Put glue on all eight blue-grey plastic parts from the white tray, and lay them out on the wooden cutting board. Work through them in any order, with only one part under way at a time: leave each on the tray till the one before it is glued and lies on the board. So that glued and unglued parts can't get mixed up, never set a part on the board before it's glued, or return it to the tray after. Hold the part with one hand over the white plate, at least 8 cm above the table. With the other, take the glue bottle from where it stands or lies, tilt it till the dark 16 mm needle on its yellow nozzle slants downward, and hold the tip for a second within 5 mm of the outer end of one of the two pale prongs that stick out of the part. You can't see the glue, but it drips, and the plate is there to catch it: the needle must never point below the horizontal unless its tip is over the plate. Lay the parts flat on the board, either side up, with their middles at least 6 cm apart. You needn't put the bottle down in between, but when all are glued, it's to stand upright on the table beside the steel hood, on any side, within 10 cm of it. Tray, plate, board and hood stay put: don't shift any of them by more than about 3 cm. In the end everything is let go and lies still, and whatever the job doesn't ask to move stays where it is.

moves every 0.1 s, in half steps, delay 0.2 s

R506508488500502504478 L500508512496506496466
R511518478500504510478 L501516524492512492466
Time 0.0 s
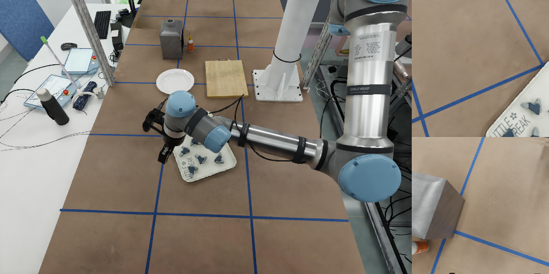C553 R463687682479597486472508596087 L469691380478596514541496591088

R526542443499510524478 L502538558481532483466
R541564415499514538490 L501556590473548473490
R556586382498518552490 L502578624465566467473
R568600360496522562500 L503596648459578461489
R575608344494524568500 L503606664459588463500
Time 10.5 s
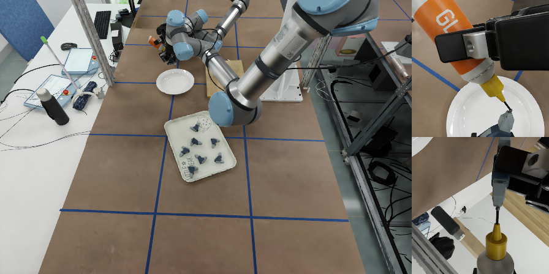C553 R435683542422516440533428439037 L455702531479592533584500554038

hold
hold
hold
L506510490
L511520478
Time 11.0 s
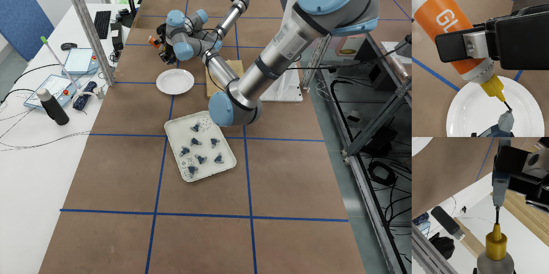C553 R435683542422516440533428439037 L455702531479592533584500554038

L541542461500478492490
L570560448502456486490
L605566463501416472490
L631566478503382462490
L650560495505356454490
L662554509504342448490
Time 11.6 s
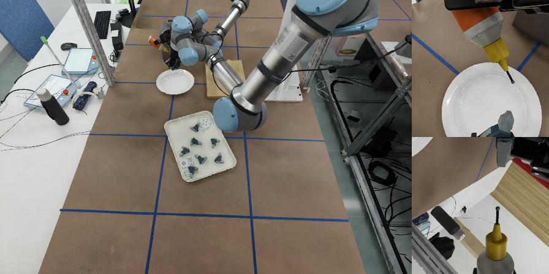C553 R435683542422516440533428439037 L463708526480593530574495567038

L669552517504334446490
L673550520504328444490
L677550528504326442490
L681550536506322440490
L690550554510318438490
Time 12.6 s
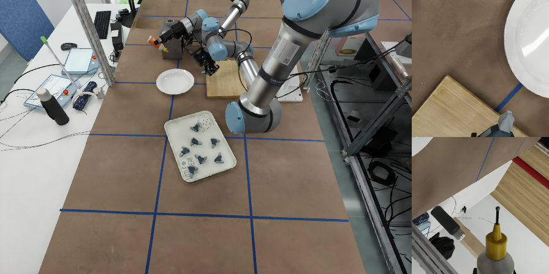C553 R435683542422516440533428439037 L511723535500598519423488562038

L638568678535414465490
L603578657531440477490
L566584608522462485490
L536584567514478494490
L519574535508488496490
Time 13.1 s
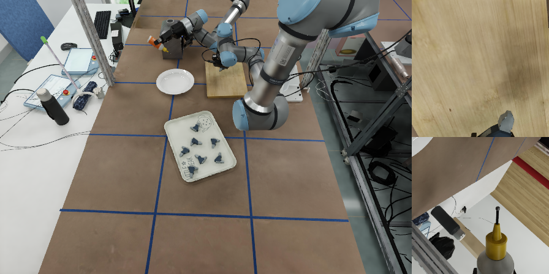C553 R435683542422516440533428439037 L532732559505593537401499517038

L509562518504494500490
L502544508
L500530504
L500516502500500500516
L500506502500500500516
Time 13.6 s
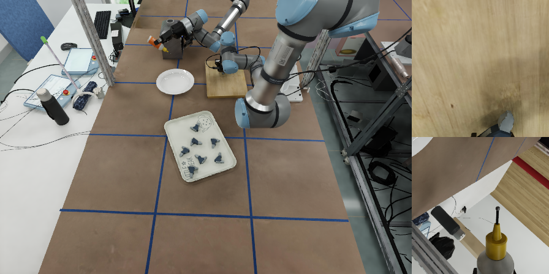C553 R435683542422516440533428439037 L534741563505591540401500512038

L502500502500500500516
L502498502500500500516
L502498502500500500516
hold
hold
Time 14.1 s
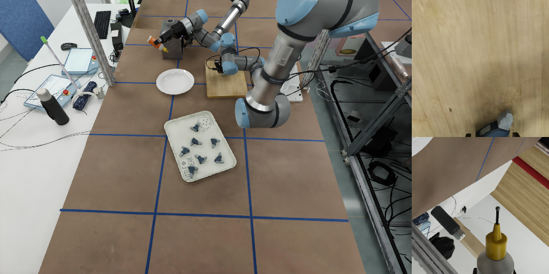C553 R435683542422516440533428439037 L534742563505591540401500512052

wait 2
L502484502
L500468502
L494440486498514502500
L487416470498530502500
L472424429496570506500
L456440391494604510500
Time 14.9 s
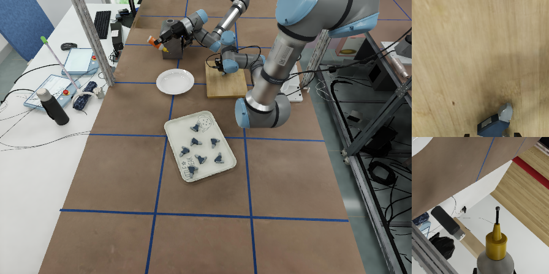C553 R435683542422516440533428439037 L534737563506591540401500515054

L445462360494636512500
L437478338492658514500
L432488330492666514500
L443492358494636510500
L439496346494648510500
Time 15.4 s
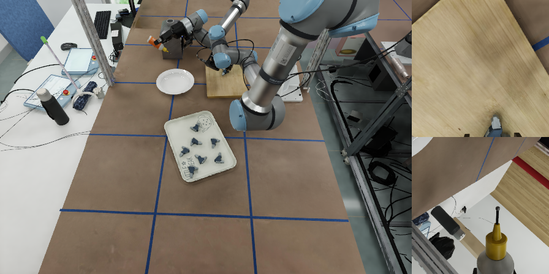C553 R435683542422516440533428439037 L527730547520594529425496567054

L435498338494656510500
L448500366496628506500
L441500354496640508500
L437500342496654508500
L428502330496666508500
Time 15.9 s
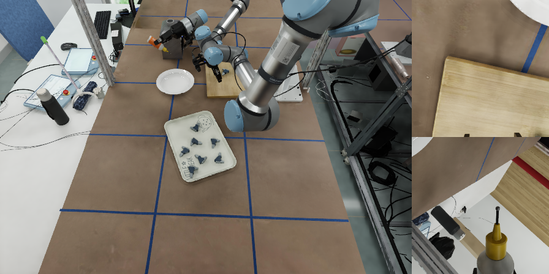C553 R435683542422516440533428439037 L520730529528595510478496598054

L422506316498678508500
L416508305498688508500
L411510295498698506500
L409510289498706506500
L405512283498712506500
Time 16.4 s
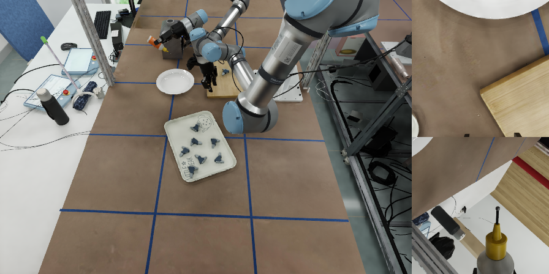C553 R435683542422516440533428439037 L512731507523597490551497586054

L403512277498718504500
L401512275498722504500
L399512275498724504500
L405512285498714504500
L409510297498704504500
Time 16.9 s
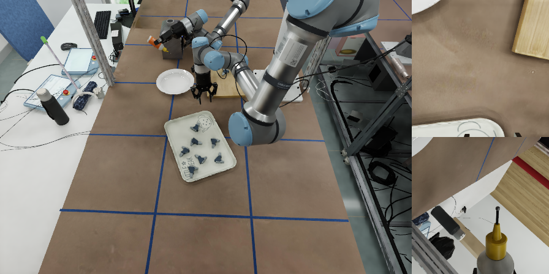C553 R435683542422516440533428439037 L500733479503597477600499507054

L424508328496672504500
L437504358496640504500
L457500399496600504500
L472498437498560502500
L485498464498532502500
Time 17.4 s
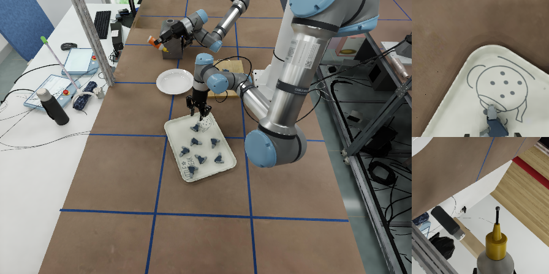C553 R435683542422516440533428439037 L490735458485597482576500435054

L491498482498514502500
L494500490500506500500
L496500494
L496500494
L496500494
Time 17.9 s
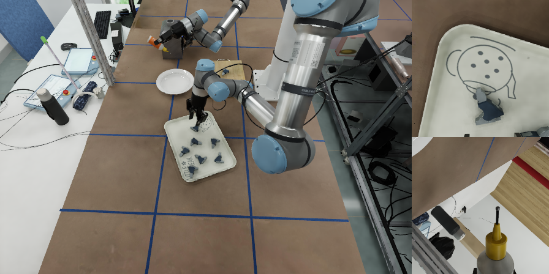C553 R435683542422516440533428439037 L488734452481597485562500421054

L498502494
L498502496
hold
hold
hold
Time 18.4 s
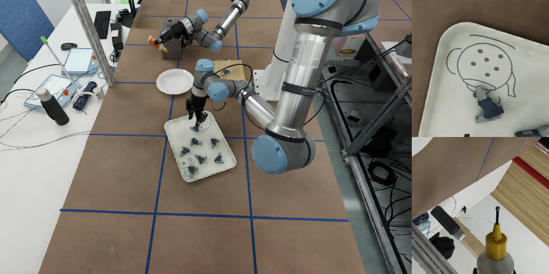C553 R435683542422516440533428439037 L487734452481597485561500421054

hold
L504510502
L508520504
L512544506
L516564507498498502500
L512570504
L508572502
L504562502
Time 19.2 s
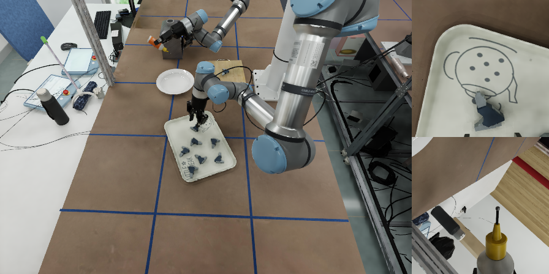C553 R435683542422516440533428439037 L489740452482597485562500421054

L502554502
L500538502
L500526502
L500512502500500500460
L500502502500500500460
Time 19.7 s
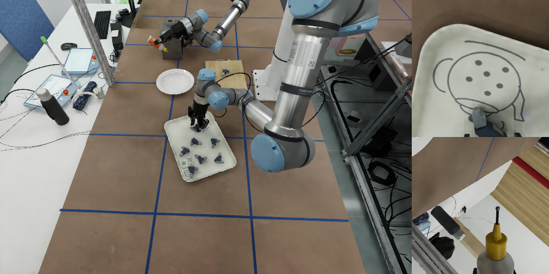C553 R435683542422516440533428439037 L489747452481597484562500422054

L500498502500500500460
hold
L500498500500500500460
L500498502500500500462
L500498502500500500462
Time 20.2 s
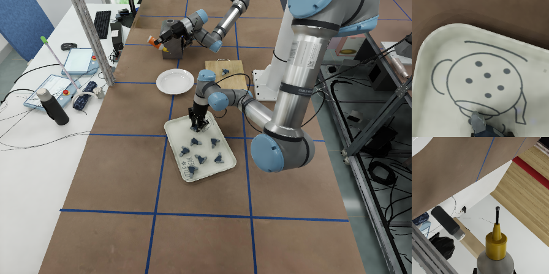C553 R435683542422516440533428439037 L489748452481597484562499422039

L500484502500500500462
L500470502
L498430510502496500490
L495396518504490500490
L486380552510466496490
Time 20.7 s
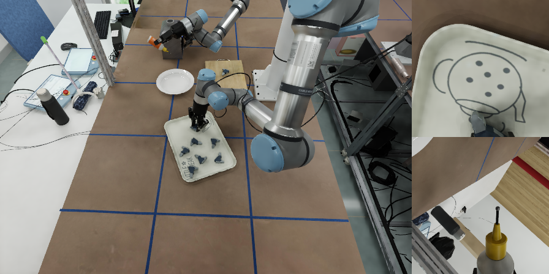C553 R435683542422516440533428439037 L489747452481597484563499422039

L475372589514444494490
L462388631520418491490
L453404662526398489490
L446420684530388489490
L442432694534382487490
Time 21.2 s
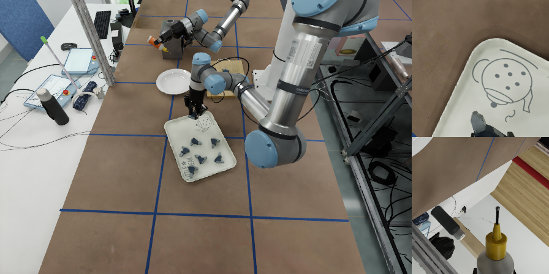C553 R435683542422516440533428439037 L486729464488598487580502441039

L440436702542386489490
L439438704548388490490
L437438708558398494490
L437438708564408498490
L436434700564422504490
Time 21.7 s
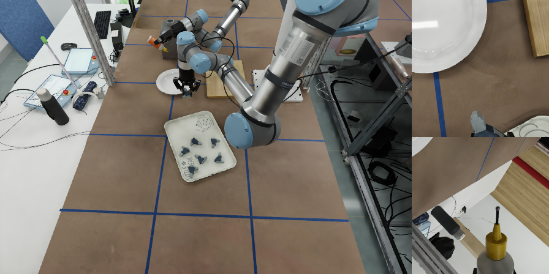C553 R435683542422516440533428439037 L477720494496600504600504497038

L436430690562434506490
L439428666548452506490
L443426644538466505490
L452436612524478503490
L459444583514488504490
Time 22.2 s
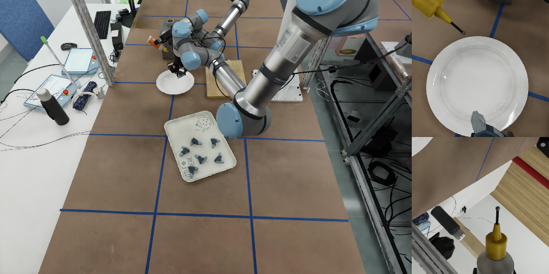C553 R435683542422516440533428439037 L468711520489595529595501531038

L468458559506492502490
L475468541
L483480527
L488488514
L494494508
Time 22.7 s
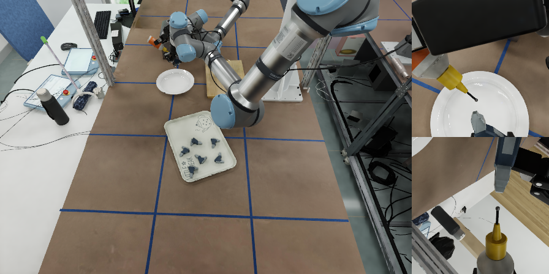C553 R435683542422516440533428439037 L463703533486592536593500538038

L496496504
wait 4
L500500502
L504500504
L504500504
L506500504
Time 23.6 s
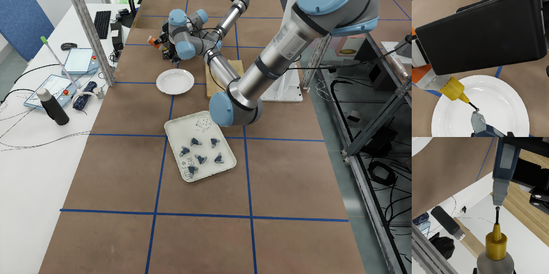C553 R435683542422516440533428439037 L462702534485592535592500539038

L506500504
L506500506
L506500504
L506500504
L506502504
L506500504
L504502504
L504500504
L504500504
L504502504
L504502502
L504502502
L504502504
L504500504
L504500504
L504500504
L504500504
L504502504
L504502504
L504502504
L504502504
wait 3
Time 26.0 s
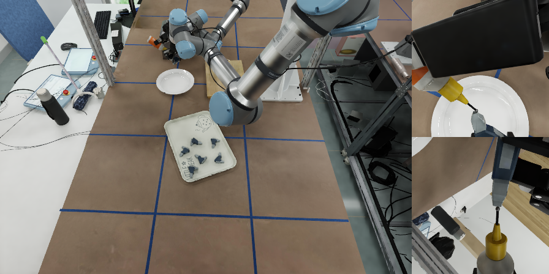C553 R435683542422516440533428439037 L462702535485592535592500539038

hold
hold
hold
hold
hold
hold
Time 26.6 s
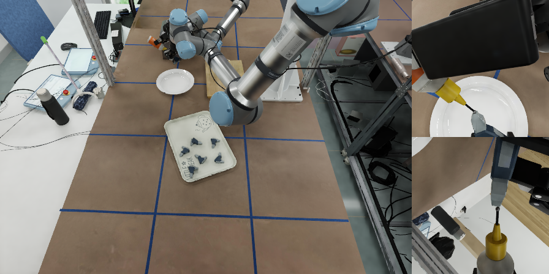C553 R435683542422516440533428439037 L463702535485592536592500539038

hold
hold
hold
hold
hold
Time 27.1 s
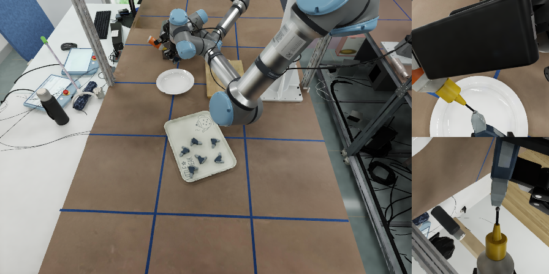C553 R435683542422516440533428439037 L463702535485592536592500539038

hold
L506508488
L511518478
L543538461500486496490
L574554448500474490490
L623562456497444478490
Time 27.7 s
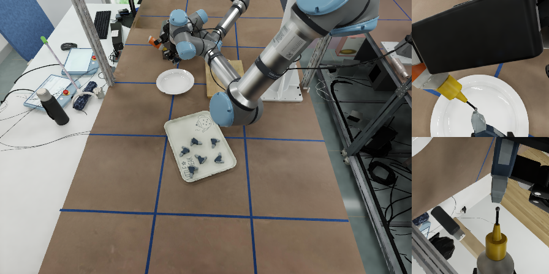C553 R435683542422516440533428439037 L463703533485592535592500539038

L661564465493418466490
L691562476491396458490
L710560485490382452490
L718558489488374450490
L722556491488370448490
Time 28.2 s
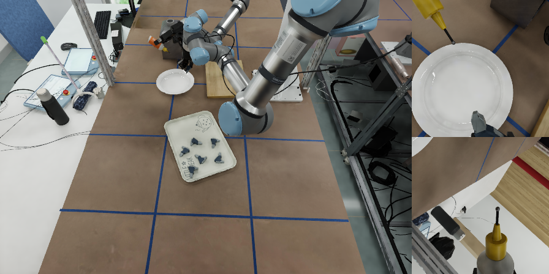C553 R435683542422516440533428439037 L484712528487595527570489570038

L724556493488368448490
L726556493488368448490
L728556495488368448490
L728556495488368446490
L720560495488372448490
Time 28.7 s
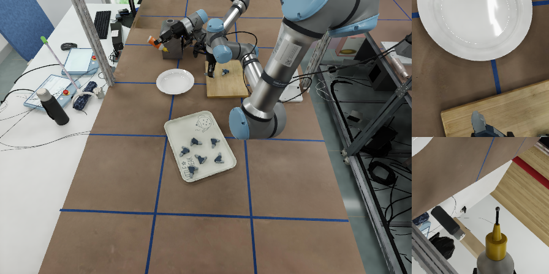C553 R435683542422516440533428439037 L517721527499599517506483598038

L714566495488376450490
L680578496491396456490
L646588499493414464490
L598588499495442476490
L560588498495464484490
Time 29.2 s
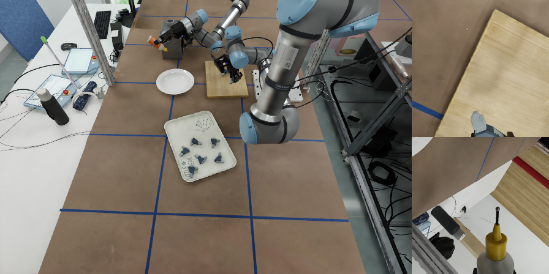C553 R435683542422516440533428439037 L547731527513598516444494583038

L532574499498482490490
L516560499500492494490
L510542500
L508528500
L506514500500500498516
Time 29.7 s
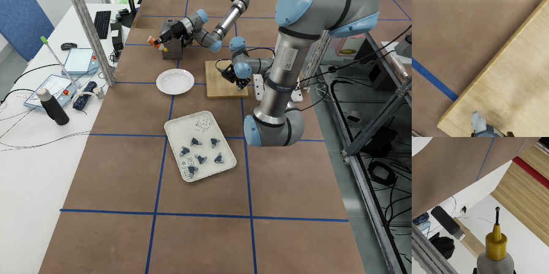C553 R435683542422516440533428439037 L553742527517597517432499573038

L506504500500500498516
L506500498500500498516
L506498500500500498516
L506498500500500498516
L506498500
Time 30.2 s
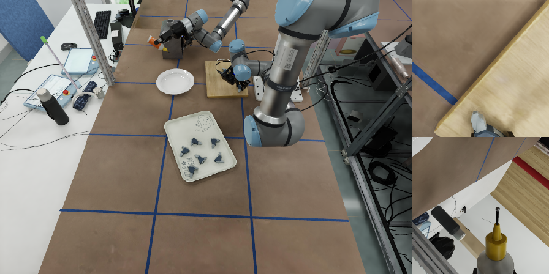C553 R435683542422516440533428439037 L553744527517597517432500573051

L506498500
L506498500
L506498500
L504500500
hold
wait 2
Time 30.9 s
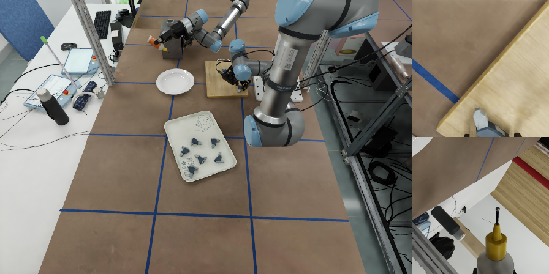C553 R435683542422516440533428439037 L554744526518597517432500573054

hold
L498486500
L498470500
L492442488500512500500
L483416479500524500500
L458420445500562502500
L439432414500594502500
L418454385500628502500
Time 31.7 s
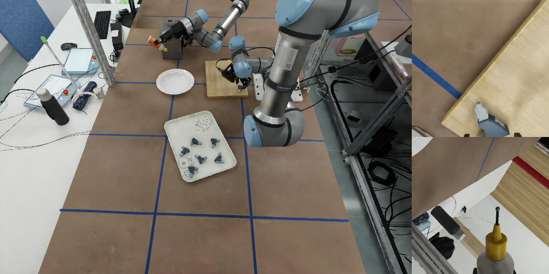C553 R435683542422516440533428439037 L554738525519597516435500576054

L404472365500650500500
L395482351500662500500
L389488344500672498500
L383492334500682498500
L376494324500692498500
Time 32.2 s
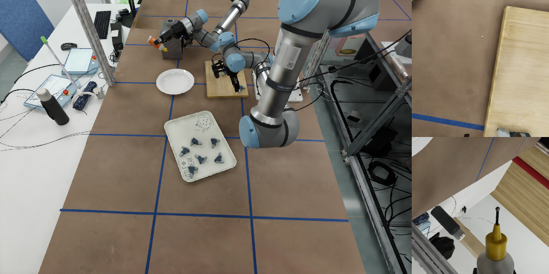C553 R435683542422516440533428439037 L542732509523597501496500600054

L370498316498700498500
L362500308498710500500
L356502303498716500500
L351502297496724500500
L347504293496728500500
